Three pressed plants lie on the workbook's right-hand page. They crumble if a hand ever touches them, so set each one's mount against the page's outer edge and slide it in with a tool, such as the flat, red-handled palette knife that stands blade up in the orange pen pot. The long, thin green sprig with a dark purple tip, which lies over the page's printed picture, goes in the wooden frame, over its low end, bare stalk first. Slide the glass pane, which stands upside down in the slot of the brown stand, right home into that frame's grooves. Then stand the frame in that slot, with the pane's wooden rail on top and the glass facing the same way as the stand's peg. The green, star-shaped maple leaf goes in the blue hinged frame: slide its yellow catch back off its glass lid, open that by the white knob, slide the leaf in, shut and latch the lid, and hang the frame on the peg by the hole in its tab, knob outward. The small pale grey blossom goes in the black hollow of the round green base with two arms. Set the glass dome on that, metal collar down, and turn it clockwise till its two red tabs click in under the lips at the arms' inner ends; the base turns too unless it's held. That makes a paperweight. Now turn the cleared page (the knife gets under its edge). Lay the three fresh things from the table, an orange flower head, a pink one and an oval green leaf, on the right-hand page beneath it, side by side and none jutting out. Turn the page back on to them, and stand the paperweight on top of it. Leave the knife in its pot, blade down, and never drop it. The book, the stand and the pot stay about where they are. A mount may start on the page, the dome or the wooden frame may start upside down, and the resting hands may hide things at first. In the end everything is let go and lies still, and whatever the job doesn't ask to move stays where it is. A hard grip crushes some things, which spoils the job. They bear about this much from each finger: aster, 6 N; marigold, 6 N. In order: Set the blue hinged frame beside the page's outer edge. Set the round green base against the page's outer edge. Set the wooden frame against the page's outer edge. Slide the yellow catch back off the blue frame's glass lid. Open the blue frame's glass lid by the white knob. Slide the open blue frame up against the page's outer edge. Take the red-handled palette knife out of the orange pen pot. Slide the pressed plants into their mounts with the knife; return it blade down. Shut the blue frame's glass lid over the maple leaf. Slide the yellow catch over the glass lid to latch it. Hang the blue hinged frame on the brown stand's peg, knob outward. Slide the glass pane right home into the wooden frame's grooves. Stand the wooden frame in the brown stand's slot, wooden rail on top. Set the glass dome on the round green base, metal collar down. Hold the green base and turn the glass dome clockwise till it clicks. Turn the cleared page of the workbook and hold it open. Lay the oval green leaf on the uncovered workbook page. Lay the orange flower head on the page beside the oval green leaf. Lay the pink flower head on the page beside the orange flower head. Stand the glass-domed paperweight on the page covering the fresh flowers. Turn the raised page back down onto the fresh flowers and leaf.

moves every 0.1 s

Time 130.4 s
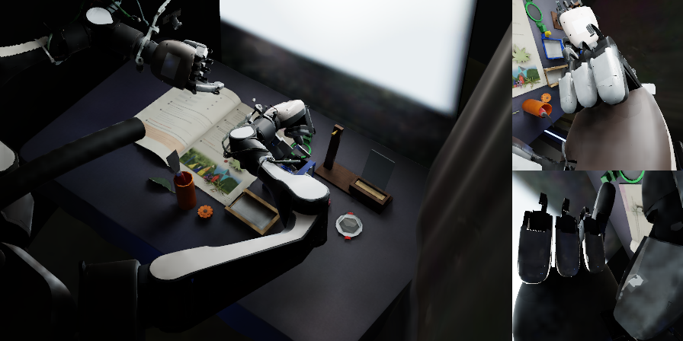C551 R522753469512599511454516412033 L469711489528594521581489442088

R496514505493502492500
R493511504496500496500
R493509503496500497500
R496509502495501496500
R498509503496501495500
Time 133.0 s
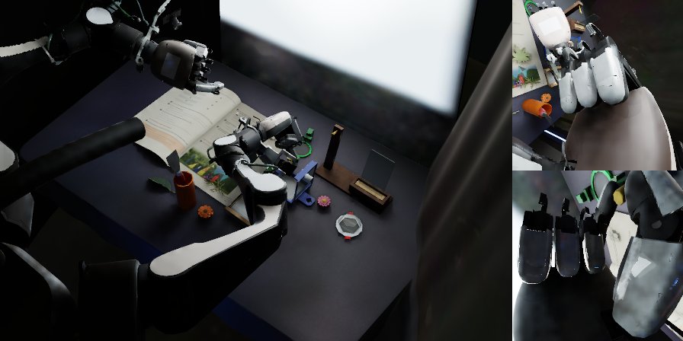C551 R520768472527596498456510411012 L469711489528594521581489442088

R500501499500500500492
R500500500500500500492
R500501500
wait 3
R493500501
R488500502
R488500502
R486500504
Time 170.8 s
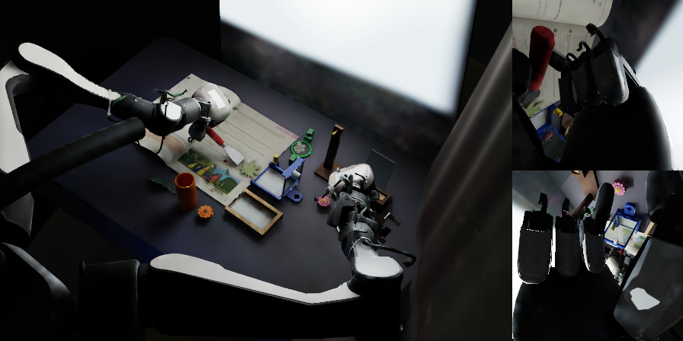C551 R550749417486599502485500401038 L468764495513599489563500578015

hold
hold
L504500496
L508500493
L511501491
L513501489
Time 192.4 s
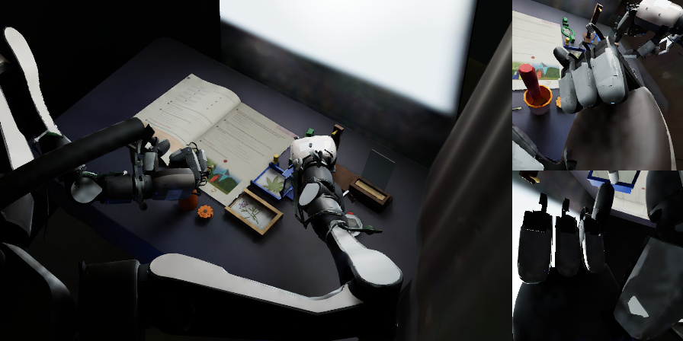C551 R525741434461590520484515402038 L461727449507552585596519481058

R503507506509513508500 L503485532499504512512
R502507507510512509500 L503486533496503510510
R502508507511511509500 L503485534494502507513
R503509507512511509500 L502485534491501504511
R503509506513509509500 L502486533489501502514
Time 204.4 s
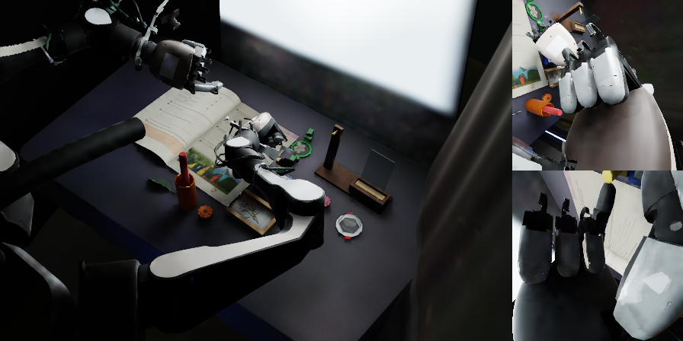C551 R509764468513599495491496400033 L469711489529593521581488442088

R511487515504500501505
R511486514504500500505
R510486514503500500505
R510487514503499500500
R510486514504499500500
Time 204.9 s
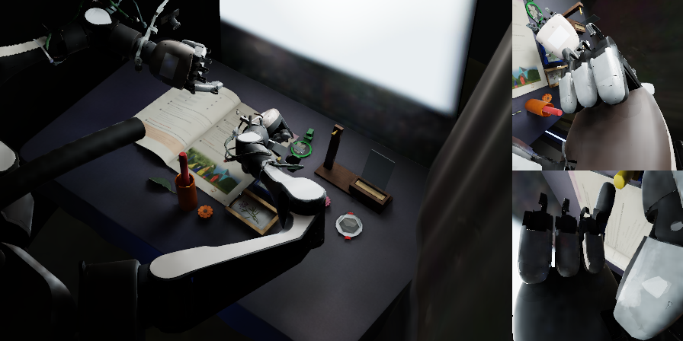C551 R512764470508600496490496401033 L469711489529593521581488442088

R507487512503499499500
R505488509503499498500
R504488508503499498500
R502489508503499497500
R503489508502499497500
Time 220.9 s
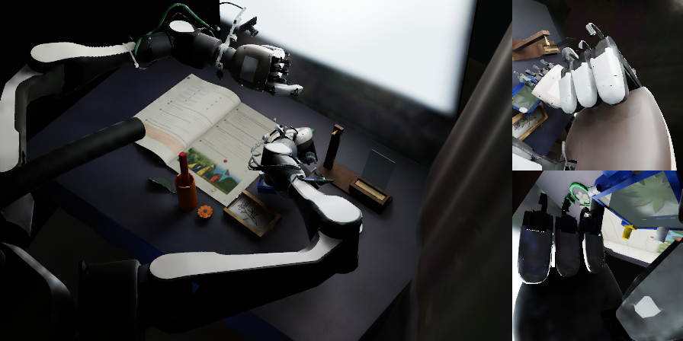C551 R520760452483598496470490405077 L515716488543590508574470439088

R506492505500491496490 L534506494498502498500
R506492506500489496490 L539506498497501497500
R506493505500494497490 L529504496498502498500
R508492506500492496490 L515503494
R508492506500486494490 L505502496
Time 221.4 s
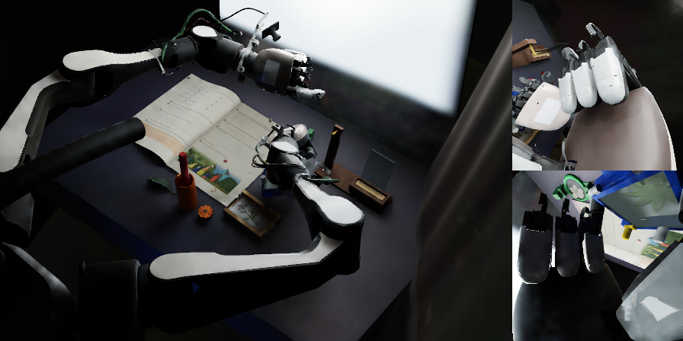C551 R521759453491599490487488402077 L527717486546588504571466438088

R508491507501483493490
R509491506501484493490 L499501502
R509491506502484493490
R509491506503484493490
R509492505504484493490
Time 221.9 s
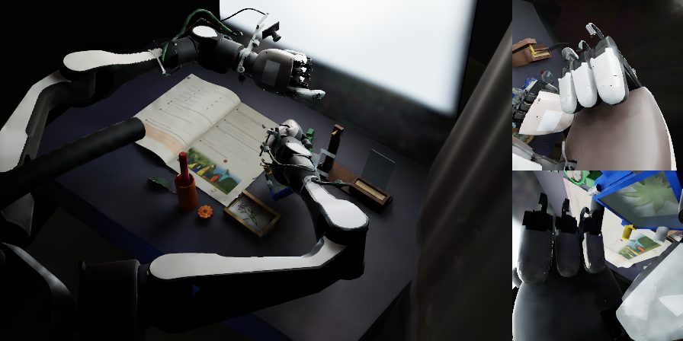C551 R524757455508599491517489402077 L527718486546589504571466438088

R509493504505484493490
R510493504506484492490
R510493503506485492490
R510493503507485491490
R510493503508486491490
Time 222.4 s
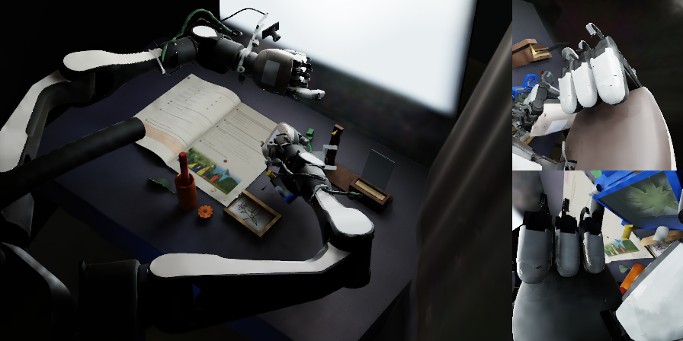C551 R526755456523597504543494410077 L527718486546589504571466438088

R510493504509487490490
R509494503510488491490
R508494502510488491490
R509494502511488490490
R510493503512489490490
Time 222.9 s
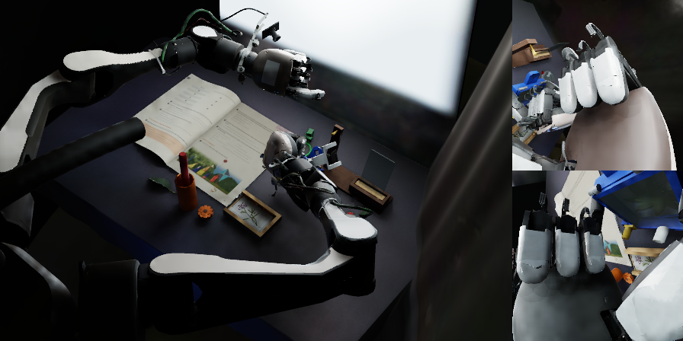C551 R529753457537589527563498422077 L527718486546589504571466438088

R510494503512490490490
R509494503513491490490
R508494503513492489490
R507494504514494490490
R506495504516495491490
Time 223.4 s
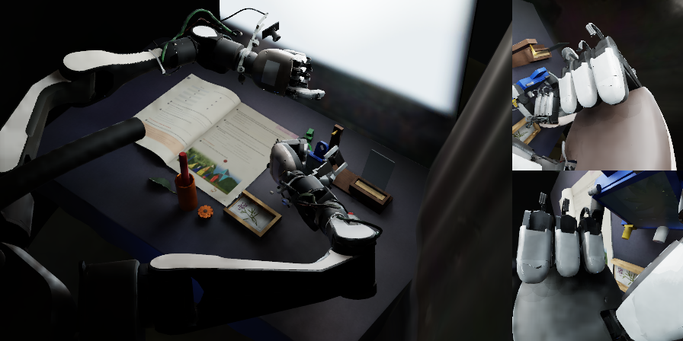C551 R533751458547571551573501431077 L527718486546589504571466438088

R503496504518497493490
R502498504518499494490
R502499507512500497490
R501499509506499500490
R503496510504499500490
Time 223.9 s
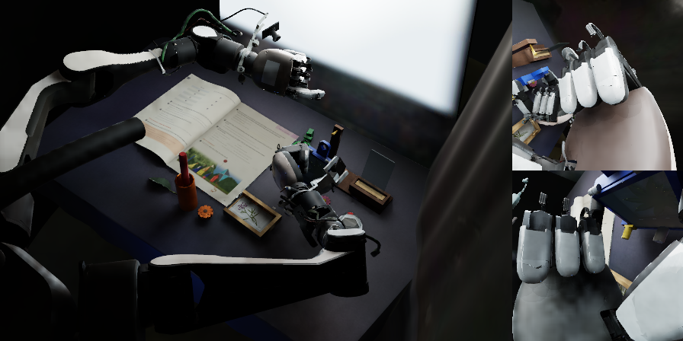C551 R535751459551558564574510433077 L527718486546589504571466438088

R505494510504500499490
R506494510504500498490
R505494510504500498490
R504494509504500499490
R501494507503499500490
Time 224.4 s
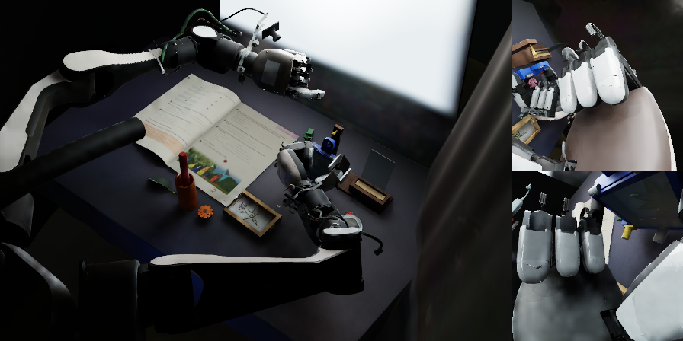C551 R538751461552555565573511433077 L527718486546589504571466438088

R500494505
R500494505
R500494504
R500494504
R500495503
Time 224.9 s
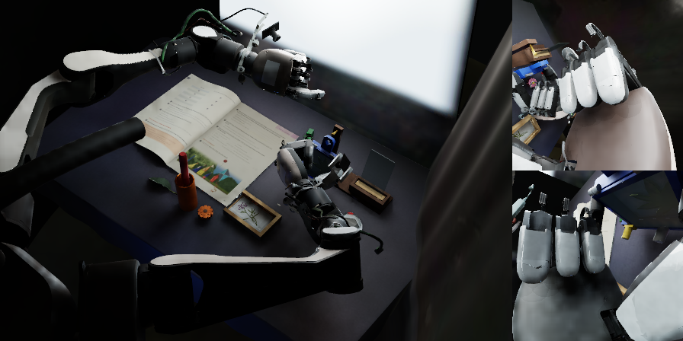C551 R537750462551554567574512433077 L527718486546589504571466438088

R500497502
hold
hold
hold
R501499503
R501499506
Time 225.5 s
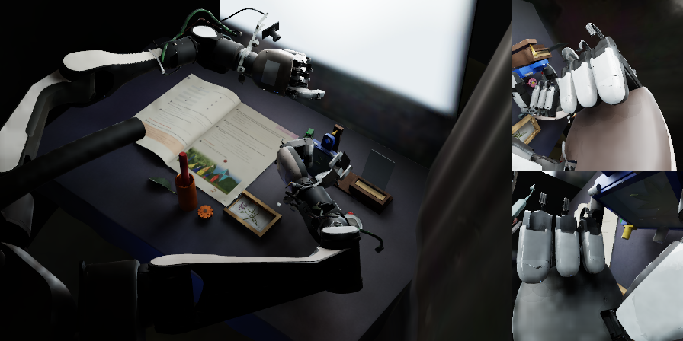C551 R537750463551554567574512434077 L527718486546589504571466438088

R502499507
R502500507
R502500507
R501500505
R500500503
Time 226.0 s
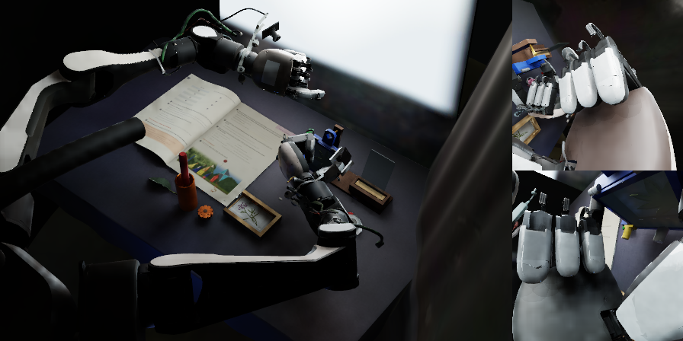C551 R538749466551553567574512434077 L527718486546589504571466438088

hold
hold
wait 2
R502501502
R504502504
R504501504
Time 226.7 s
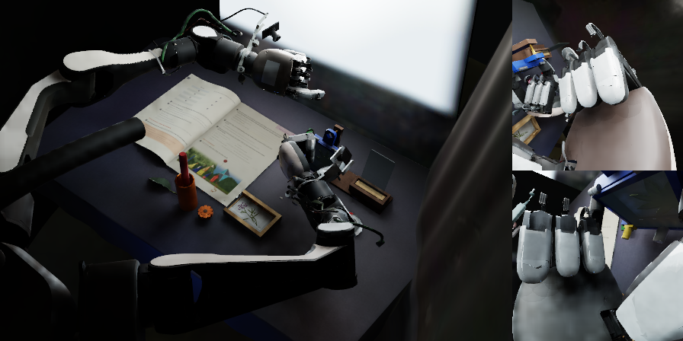C551 R539750467551554567574511434077 L527718486546589504571466438088

R504500505
R504501506
R503500505
R503501505
R504501505
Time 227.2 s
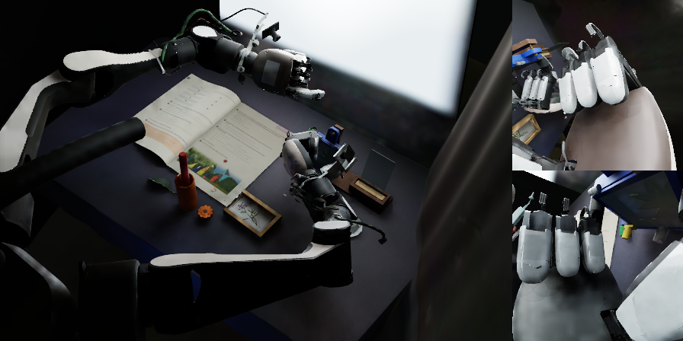C551 R541750469551554567574512434077 L527718486546589504571466438088

R503501505
R501500503
hold
hold
hold
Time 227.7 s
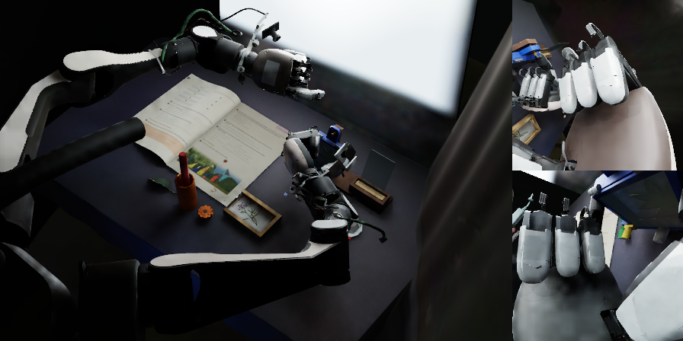C551 R541751470552554567574511434077 L527718486546589504571466438088

hold
R500502500
R500504500
R500504500500501500522
R500503499500500500522
R500502499500500500517
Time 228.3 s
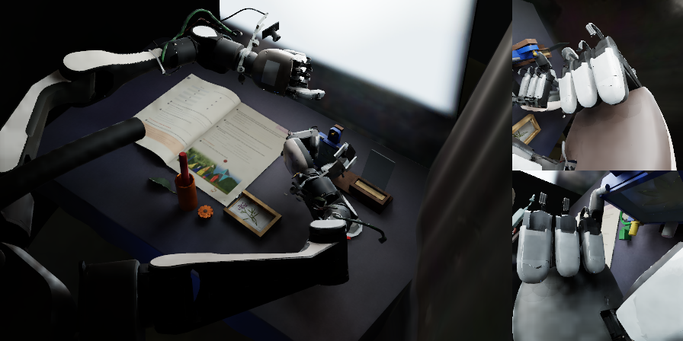C551 R542750470552553568574513434083 L527718486546589504571466438088

R501502499499500500510
R500504499498500500507
R500503499499501500506
R500503499499501500505
R499502499
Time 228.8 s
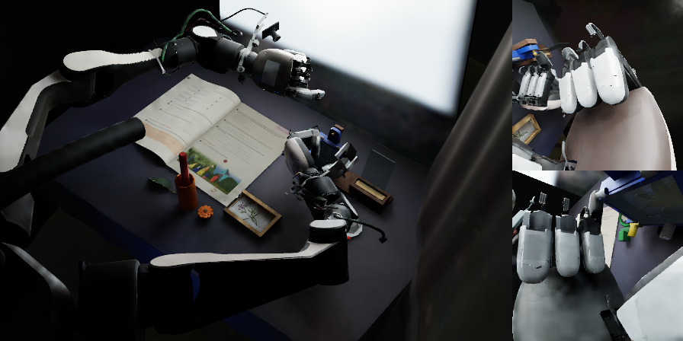C551 R542751470552553567573512433088 L527718486546589504571466438088

hold
hold
hold
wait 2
R491497489
R482494477
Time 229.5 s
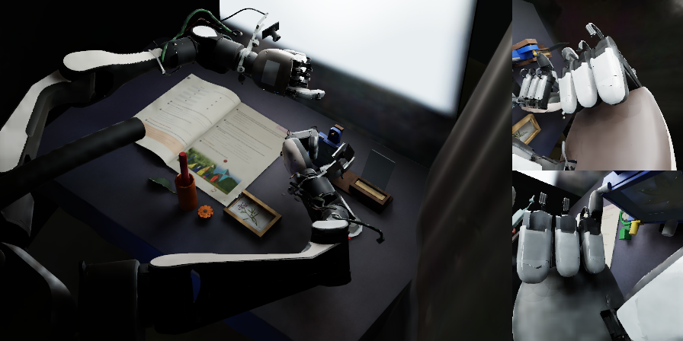C551 R541750470554552567573512432088 L527718486546589504571466438088

R484495481
R493492479495501505500
R502484476491505507500
R510480479492506506492
R513480487494506505492
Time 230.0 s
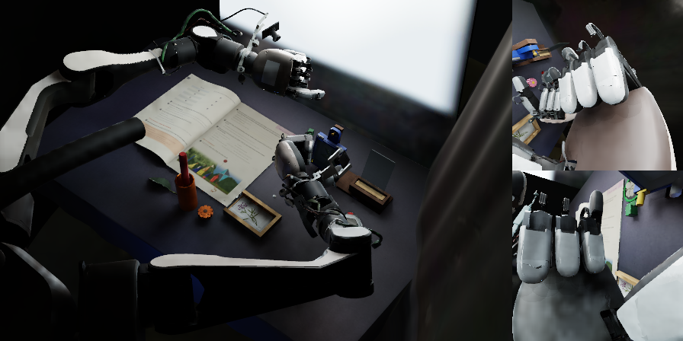C551 R537745459551563559569511429087 L527718486546589504571466438088

R519481489492508507500
R524478488490510509500
R521478490493509507487
R519481492496508504488
R519484491494510506492
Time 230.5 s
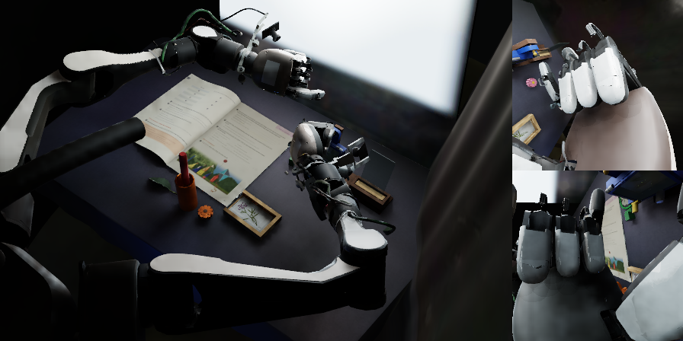C551 R545738455548577542556510418075 L527718486546589504571466438088

R521483490493512509500
R523483491494513509500
R525484492495513508500
R522490493495512507487
R520492495496511506487
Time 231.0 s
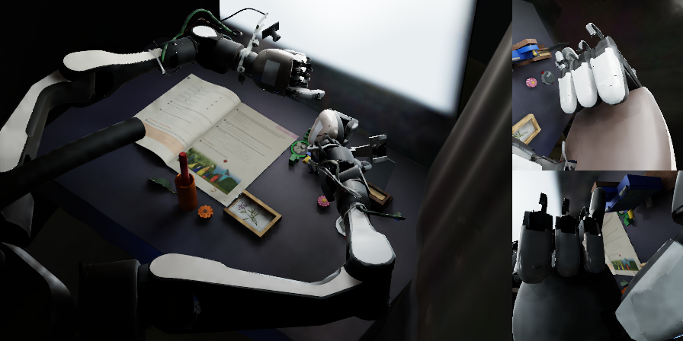C551 R554733451541588524537508408068 L527718486546589504571466438088

R521494496496513508492
R524494496495515508500
R524496496495516508489
R522497497496515508489
R520499498497515508491
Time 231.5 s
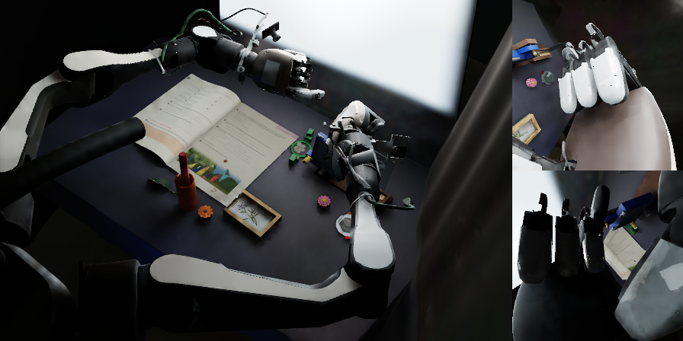C551 R564731448530595508512504401054 L527718486546589504571466438088

R521499499497516507495
R521498500497517507500
R519498501497517507500
R517499502497516508492
R516500502497516508492
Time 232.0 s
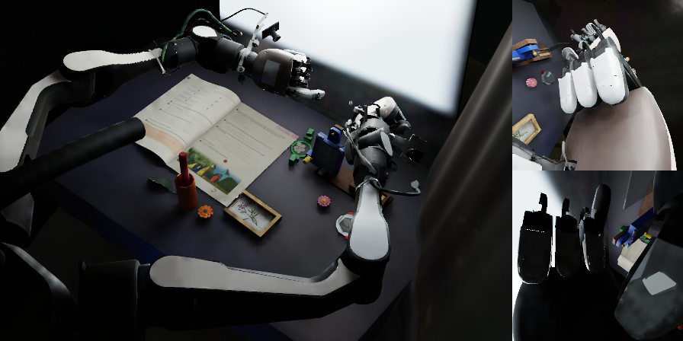C551 R574731447517599495483498401047 L527718486546589504571466438088

R513502503497517508495
R511503504497517508500
R504505508497517507500
R498506512497517507500
R492508515496515506500
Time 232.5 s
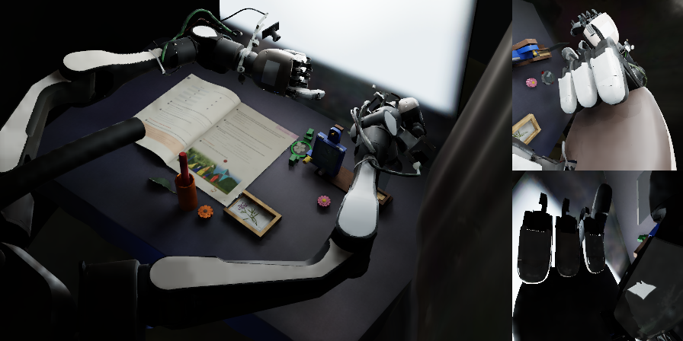C551 R578734448500599488454489412044 L527718486546589504571466438088

R489508516497512506500
R489507515497509504500
R492504510498505502500
R493503508499504502500
R494504507499506503500
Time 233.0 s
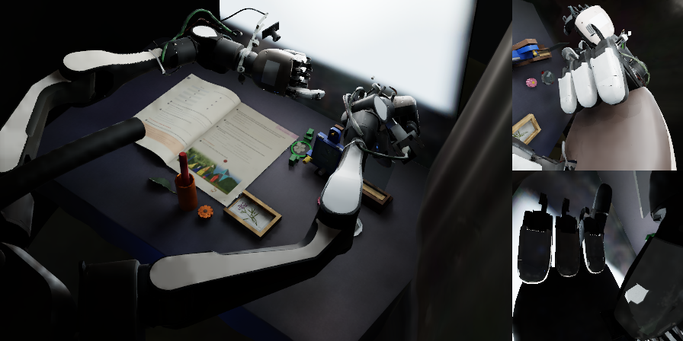C551 R575737452492599485444483419044 L527718486546589504571466438088

R495504507498507503500
R494504508498507503500
R493504509499506503500
R494503507500504502500
R496501505
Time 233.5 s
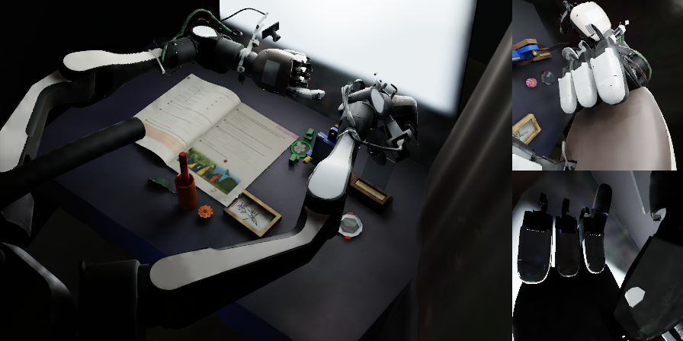C551 R573738454487598484437479425044 L527718486546589504571466438088

R498501502
hold
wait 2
R498506499
R496512497
R497514496
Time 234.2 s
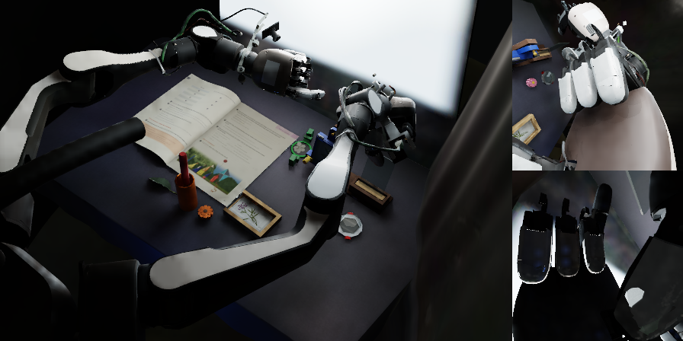C551 R572741454486598485436480426044 L527718486546589504571466438088

R497512496
R499509496
R500508497
R500508497
R500508498
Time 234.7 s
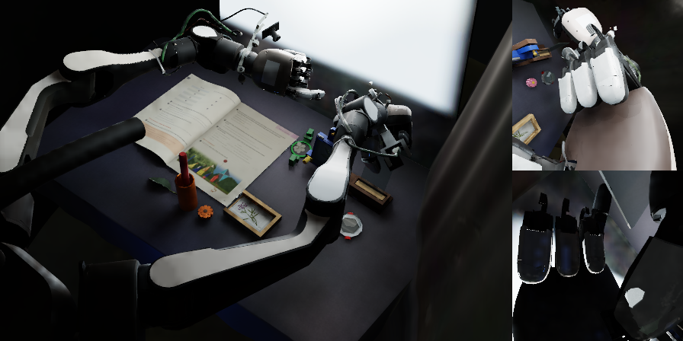C551 R571744453486598485436479426044 L527718486546589504571466438088

R500508498
R500505498
R500503499499499499460
R500501500500499500460
R500500500500500500475
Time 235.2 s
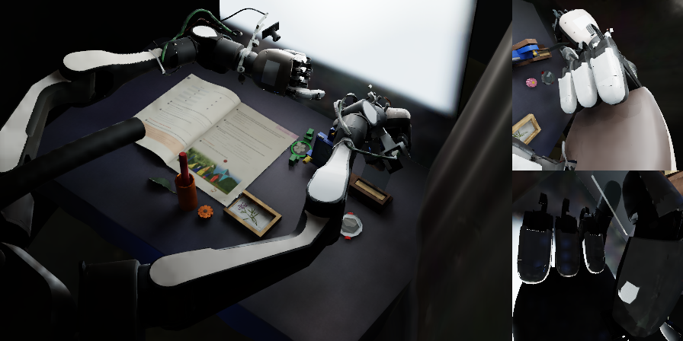C551 R571746452486598485436479426005 L527718486546589504571466438088

R501500500500500500493
hold
hold
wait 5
R501491501 L492500494494495497500
R502482502 L484500488489491494500
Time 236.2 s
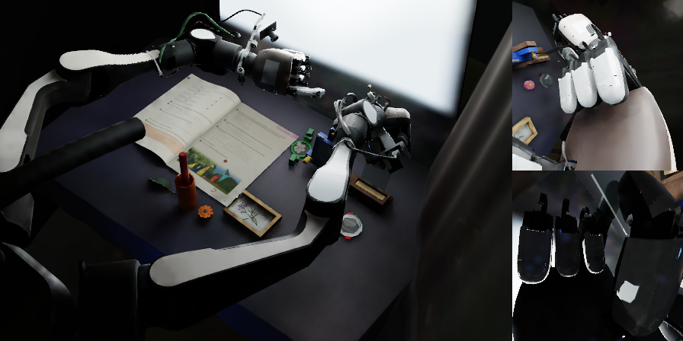C551 R571746452486598484437479425002 L526717487548588505573464442088

R503476504 L477502484485490494500
R504473505 L475502484484490494500
R500469503504504504500 L476501484484489494500
R496465501506508508500 L476501484484489494500
R494464498508510511500 L476502482484489494500
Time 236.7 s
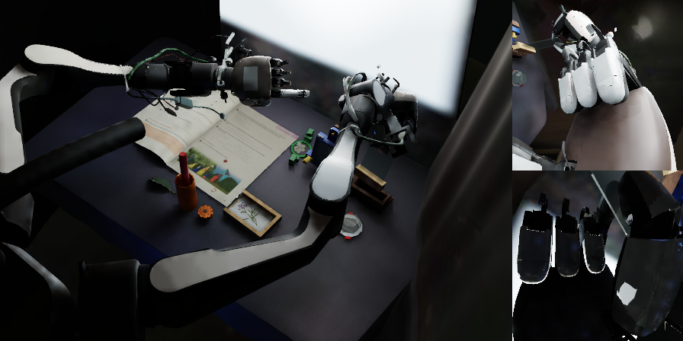C551 R571732454479597489434477429002 L516717479560580493575441469088

R493466496509511512500 L477502481484490493500
R492468493509512513500 L478502480483490493500
R492468492509512513500 L478501480483490493500
R490471491509512513500 L479500480484491493500
R487475491509512512500 L479500480484491493500
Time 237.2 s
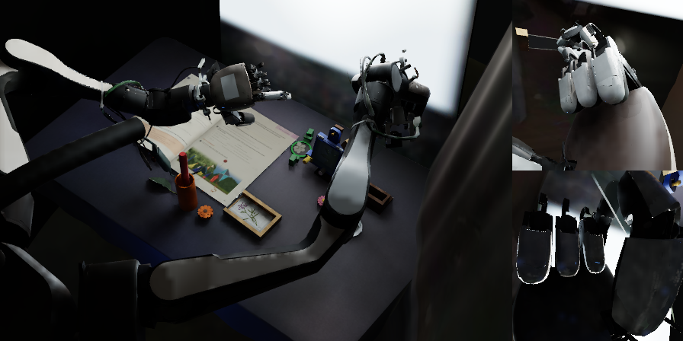C551 R565718452457590511425472440002 L506718471571569487570428499088

R482484489508511512500 L479500481484490493500
R477490487508510513500 L480500480484490492500
R475496485508510513500 L480500480484490492500
R474498483508511512500 L480500480484490492500
R473500482508511512500 L480499481485490492500
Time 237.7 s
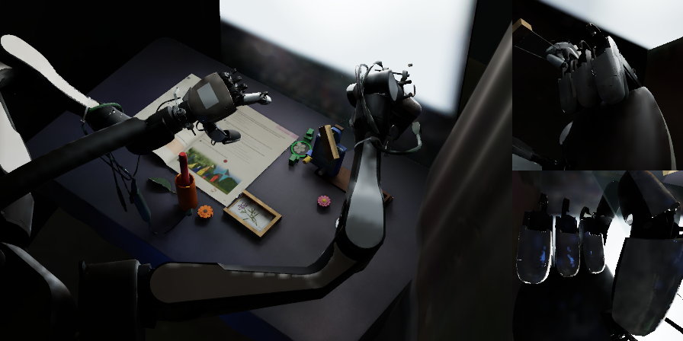C551 R552714447443575534421462451002 L496719463582556485558424530089

R472500482508510512500 L481499481485490492500
R473500482508510512500 L495505481487491493500
R472501482508510512500 L508511482489493494500
R472501482508510512500 L511509485492497496500
R471502482508510512500 L507506489496500499500
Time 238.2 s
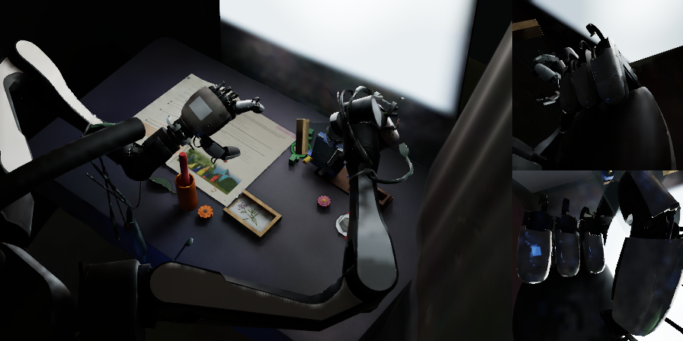C551 R538714442438554556422452460002 L495721456588546486547426549089

R471502482509510512500 L503502496
R471503482508510512500
R483502487505505507500
R486505489504504506500
R485506492506507508500
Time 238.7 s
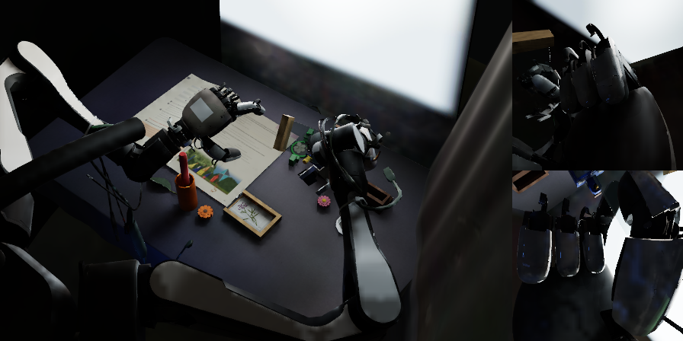C551 R528715437440536571426443466002 L495721456588546486547427549089

R484508490505506507500
R489506492503502504500
R492505494502502503500
R492504497503504504500
R491505495503503504500
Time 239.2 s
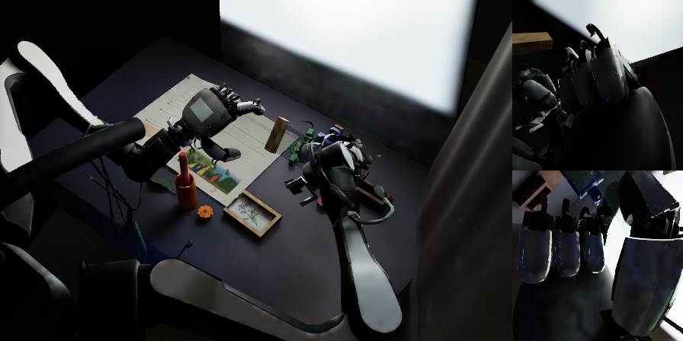C551 R523718434443527577428438468002 L495721456588546486547427549089

R491505496503502503500
R493504496502502503500
R493504496502502503500
R493503497503502503500
R494503497502501502500
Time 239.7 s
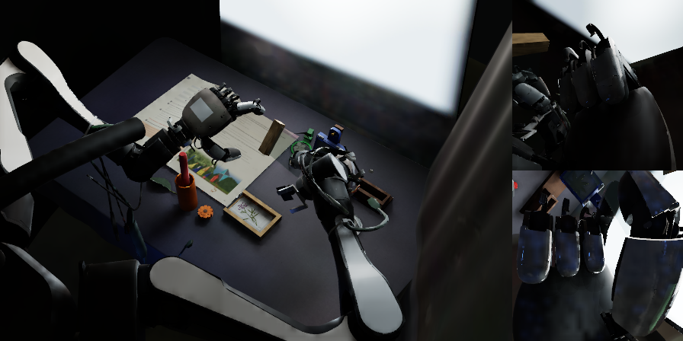C551 R520721433445522581430436469002 L495721456588546486547427549089

R496501498
hold
R499498501
R500498501
hold
hold
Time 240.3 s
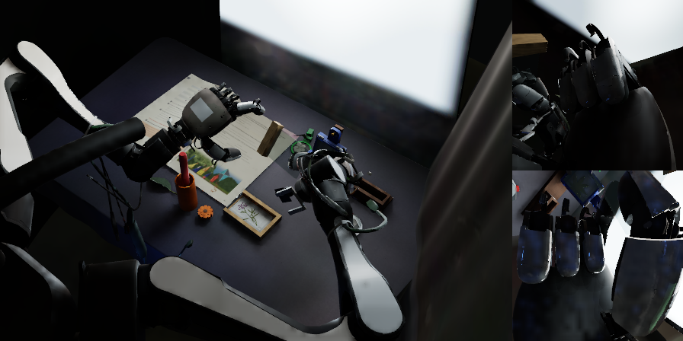C551 R519721433445521581430436469002 L495721456588546486547427549089

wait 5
L509503500499501500500
L515506501
L515506501499501501500
L514506497
L512505497
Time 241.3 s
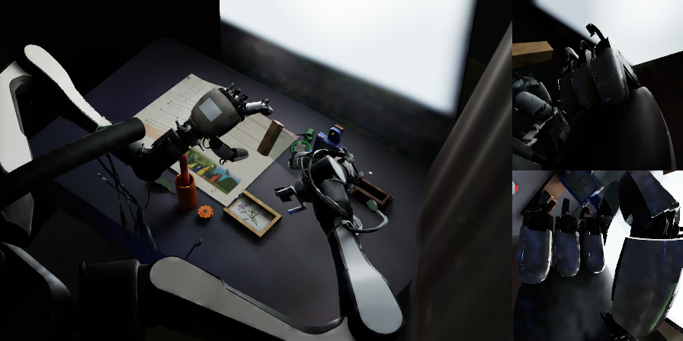C551 R519721433445521581430436469002 L499723457587547486547427550089

L511505497
L508504498
L507503498
L507503498
L508503497
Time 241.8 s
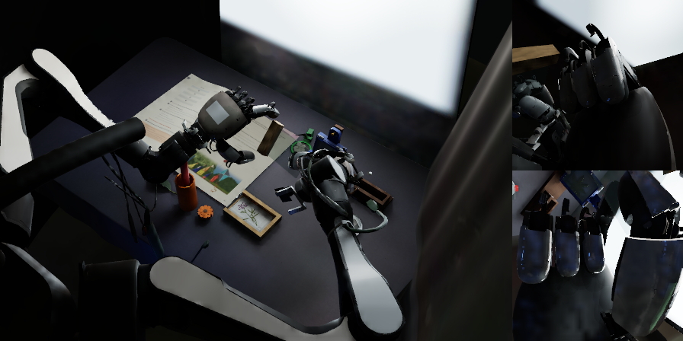C551 R519721433445521581430436469002 L503725457587547486547427550089

L508503497
L506502497
L503501498
hold
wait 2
L502500498
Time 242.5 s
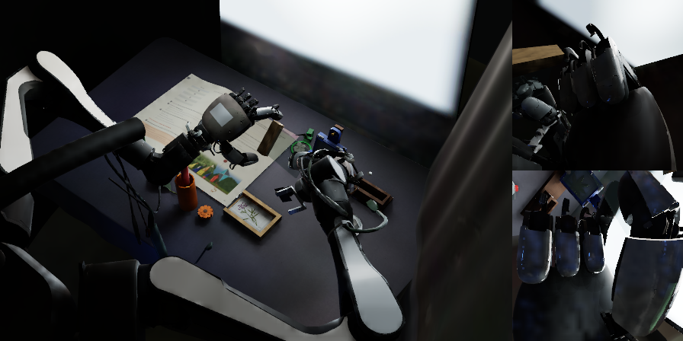C551 R519721433445521581430436469002 L504726456587547485547427550089

L504500496
L503501497499501500460
L502500498499501500460
L500500500500500500460
L500500500500500500460
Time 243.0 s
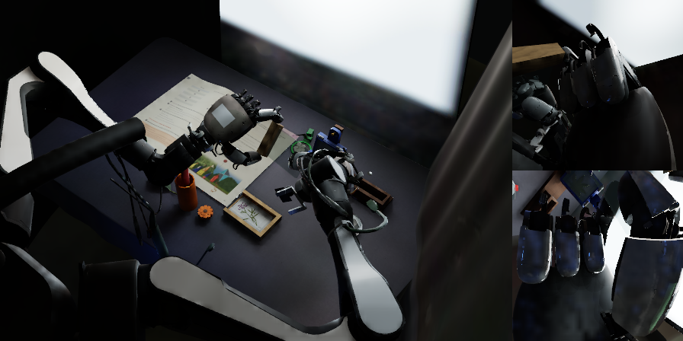C551 R519721433445521581430436469002 L505726455587547485548427550077

L500500500500500500460
L500500500500500500460
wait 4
R499500500500500500540
R499500500500500500540
R499501499500499500530
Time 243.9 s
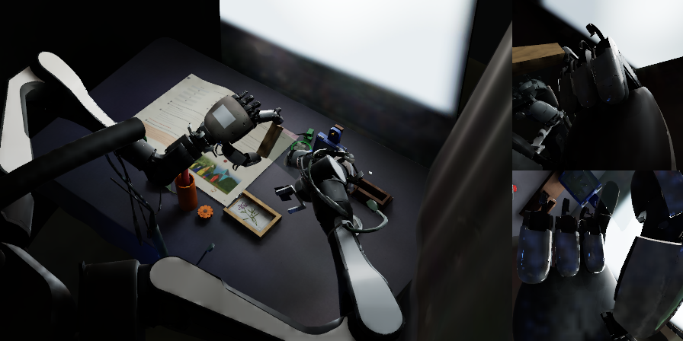C551 R519720433445520581430436468022 L505727455586548484549429550077

R500502498499500500519
R501501499499500500512
R501501499500500500508
R501501499500500500506
R500501500500500500505
